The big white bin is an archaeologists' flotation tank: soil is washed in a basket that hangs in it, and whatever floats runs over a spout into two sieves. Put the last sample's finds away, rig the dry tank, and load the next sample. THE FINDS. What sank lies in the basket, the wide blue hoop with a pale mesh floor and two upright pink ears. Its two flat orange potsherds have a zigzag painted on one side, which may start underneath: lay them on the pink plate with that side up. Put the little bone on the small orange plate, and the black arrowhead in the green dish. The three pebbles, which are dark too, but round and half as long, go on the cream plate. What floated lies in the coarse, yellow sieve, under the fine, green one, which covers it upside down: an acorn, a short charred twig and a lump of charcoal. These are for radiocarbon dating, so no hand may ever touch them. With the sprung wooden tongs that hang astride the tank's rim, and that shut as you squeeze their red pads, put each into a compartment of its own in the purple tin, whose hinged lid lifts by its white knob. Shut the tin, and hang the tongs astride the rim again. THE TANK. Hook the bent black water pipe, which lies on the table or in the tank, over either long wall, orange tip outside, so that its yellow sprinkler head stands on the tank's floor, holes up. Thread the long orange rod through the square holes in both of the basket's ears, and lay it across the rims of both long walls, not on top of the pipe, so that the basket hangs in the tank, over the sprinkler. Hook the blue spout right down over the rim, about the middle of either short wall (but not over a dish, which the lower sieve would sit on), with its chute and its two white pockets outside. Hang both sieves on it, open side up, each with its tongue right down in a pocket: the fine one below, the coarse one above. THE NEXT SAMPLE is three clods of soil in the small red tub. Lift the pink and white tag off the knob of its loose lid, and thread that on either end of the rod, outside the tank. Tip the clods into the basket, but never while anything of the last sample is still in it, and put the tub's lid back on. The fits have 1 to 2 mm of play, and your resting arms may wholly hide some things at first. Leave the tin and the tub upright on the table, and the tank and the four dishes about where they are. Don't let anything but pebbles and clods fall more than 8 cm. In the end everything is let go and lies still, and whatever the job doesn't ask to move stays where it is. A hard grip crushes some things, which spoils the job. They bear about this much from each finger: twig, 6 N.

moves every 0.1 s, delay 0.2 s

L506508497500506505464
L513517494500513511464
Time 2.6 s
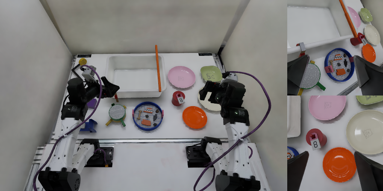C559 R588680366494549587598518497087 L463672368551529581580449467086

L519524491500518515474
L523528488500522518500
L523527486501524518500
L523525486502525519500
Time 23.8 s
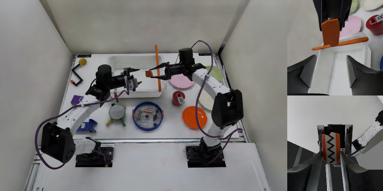C559 R511665382403526500518566427034 L499666380592512538521567429057

hold
hold
R506498505506502498490 L491503503497496500500
R512496510512505495490 L482505507494492500500
R517494515518506493490 L474506509491488500500
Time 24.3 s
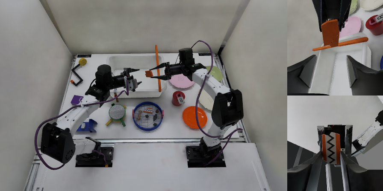C559 R511665382403526500518567428034 L499666380592512538520568429057

R522489520522508491490 L471505510490486499500
R526483524526509489490 L468506512488484499500
R529481526528509487490 L465509514486483499500
R530482525529507485490 L463510515484482499500
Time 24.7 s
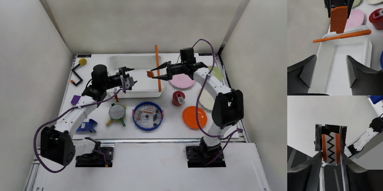C559 R514667384405531505520573435034 L492667382588514545527564428057

R531483524529506483490 L463509515484482499500
R531486524527505482490 L463505515485481499500
R531492524525505481490 L463500515487481499500
R531498525523504480490 L463494516488481498500
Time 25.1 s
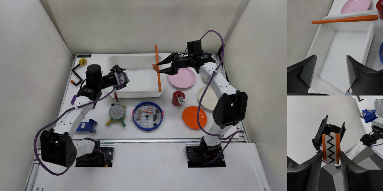C559 R521661390409538518526585455034 L480672386579522556538553425057

R532499525522504479490 L462493517489481498500
R533499525522503478490 L474493513492486498500
R533499525523503478490 L486494509495491499500
R532503522521503479490 L496495506497495499500
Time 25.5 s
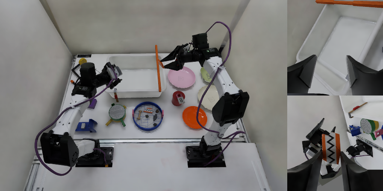C559 R528660396416547529540588473034 L469674389569529566552544427057

R530506521519502480490 L498494506498497499500
R529512521517502481490 L499491507500497499500
R529516523517502481490 L500490507
R529524523517501481490 L500490506
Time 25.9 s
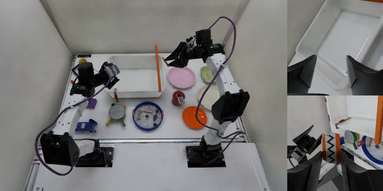C559 R534662401425554537554583488034 L466675389566532568555541427057

R530532524516501480490 L500494504
R528534523515501482490 L501497502
R528534524516501482490 L502499501
R528532526517500482490 L502499501
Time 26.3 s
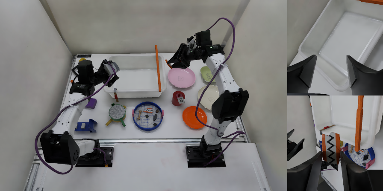C559 R539671404433562541567574498034 L466672391565531570557541429057

R528531527518500481490 L502498500
R529530528519500481490 L501498500
R529531529518499481490 L501498500
R530532530518499481490 L501498500
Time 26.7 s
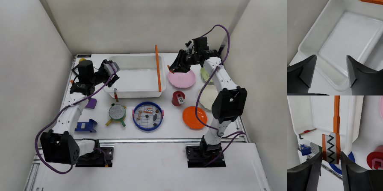C559 R544685407441568544577563506034 L466673391564532570557541429057

R530531531518499480490 L501498500
R530535532517499480490 L500498500
R530537531515499479490
R530537531515499479490
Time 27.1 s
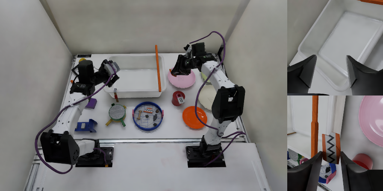C559 R549697411450571549586549516034 L466673391564532570557541429057

R530536531514499479490
R531534531514499479490
R531534532514498479490
R531534531514498479490
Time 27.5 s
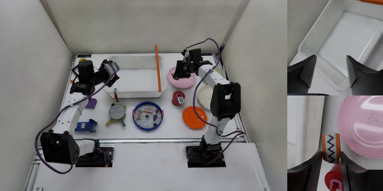C559 R555711415460576552592532523034 L466673391564532570557541429057

R527525528512499483490
R525522526511500484490
R523517526511500486490
R520513523510500488490
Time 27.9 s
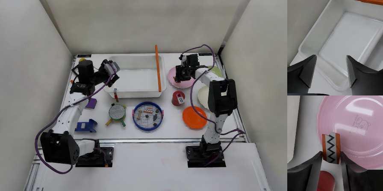C559 R560724419470578555594515530034 L466672391564531570557541429057

R517513519509501491490
R514511516508502493490
R512509515507503495490
R511506515506503496490
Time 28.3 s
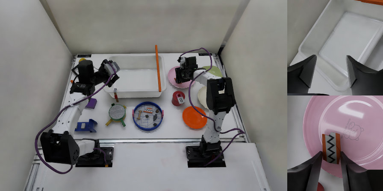C559 R563730421475578557594506533034 L466672391564531570557541429057

R510504515506503497490
R509503513506503498490
R509504512506503498490
R509505511505503498490
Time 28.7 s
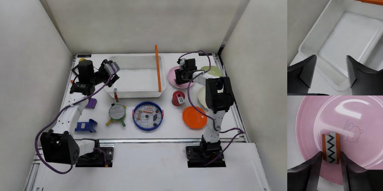C559 R563734422476578558594504534034 L466672391565531570557541429057

R509505512505503498490
R509502512505504498490
R509500510504504498490
R509500509504504498490
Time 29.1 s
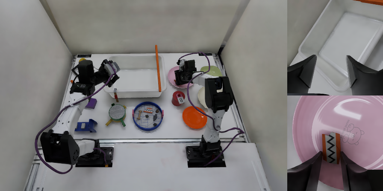C559 R563736423476577559594503534034 L466672391565531569557541429057

R509500508503504498490
R509500508503504498490
R509500507503504498490
R509500507502503498490
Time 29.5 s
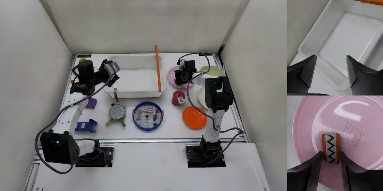C559 R563736423476577560594503534034 L466672391565531569557541429057

R507500505502503499490
R505499503
R503499502
R502499500
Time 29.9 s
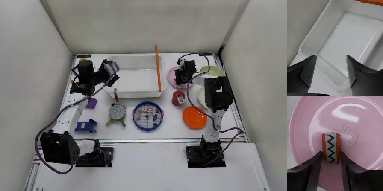C559 R564736425478576562595501533034 L466672391565531570557541429057

hold
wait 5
R499500499499500500516
R499500499499499500516
R500500499499499500515
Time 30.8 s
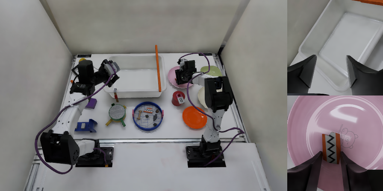C559 R565736425479575562595500531034 L466672391565531570557541429057

hold
hold
hold
hold
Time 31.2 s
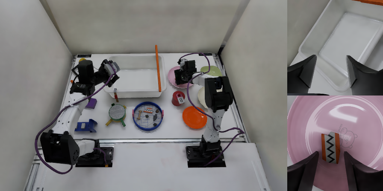C559 R565736425479576562595500531048 L466672391565531570557541429057

R498481501
R498463501
R494442497501497500500
R490422495503495500500
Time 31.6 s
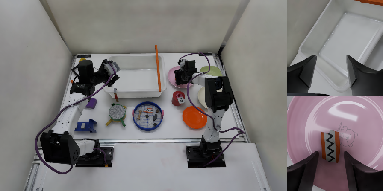C559 R565737424480577560595501531048 L466672391565531570557541429057

R491428498505495500500
R488425496505493500500
R484430490502491500500
R479428482499489499500
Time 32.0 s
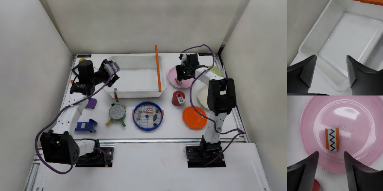C559 R565722423480577560595500532048 L466672391565531570557541429057

R475418478500487499500
R479433481501489500500
R478444475500488500500
R478457469498486499500
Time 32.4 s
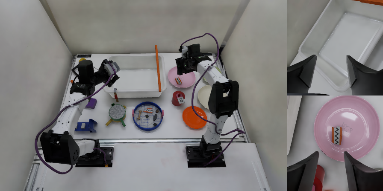C559 R562704422477578558592499538048 L466672391565531570557541429057

R472468461497482498500
R466470456499479499500
R467472458501479499500
R467478457502478500500
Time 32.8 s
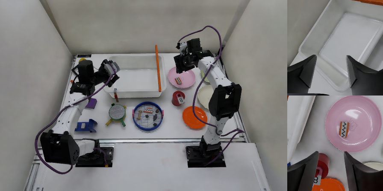C559 R557695415472581552588499548048 L466672391565531570557541429057

R468489455500478499500
R471498456498479499500
R469499456498479499500
R469497456499478499500
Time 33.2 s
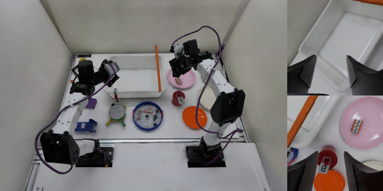C559 R549690403464581547578498563048 L466672391565531570557541429057

R471495458500479499500
R470494456500479500500
R470496456499479500500
R472497458499480500500
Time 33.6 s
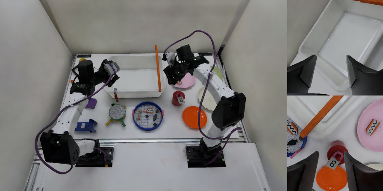C559 R541692392459583537565498576048 L466672391565531570557541429057

R471501457499479500500
R471504457499479500500
R473505459498480500500
R473513465499482500500
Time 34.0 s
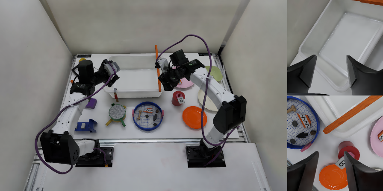C559 R534693381455585528551498586048 L466672391565531570557541429057

R473521471499483501500
R479520478500487501500
R478522487501489503500
R476524494503490504500
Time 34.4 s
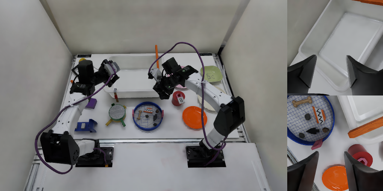C559 R527700371454587517537501593048 L466672391565531570557541429057

R474532496503490504500
R472538496502489504500
R471540498501490504500
R473537499501491504500
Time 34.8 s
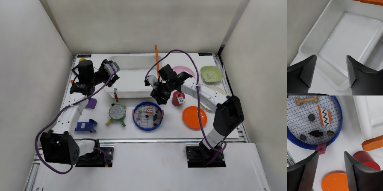C559 R524708368454588514530501595048 L466672391565531570557541429057

R476528499502492505500
R478521499503492505500
R480516498503493505500
R481515498502493504500
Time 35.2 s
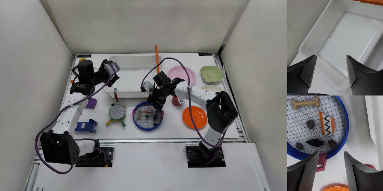C559 R520720367453588511525502597048 L466672391565531570557541429057

R483514496501493503500
R485513496500494503500
R487511495500494503500
R488511494500495503500
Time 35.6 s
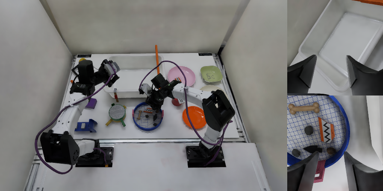C559 R517724368452587511522500598048 L466672391565531570557541429057

R488511493500495503500
R488511493500494502500
R489508493499495502500
R490505494499495502500
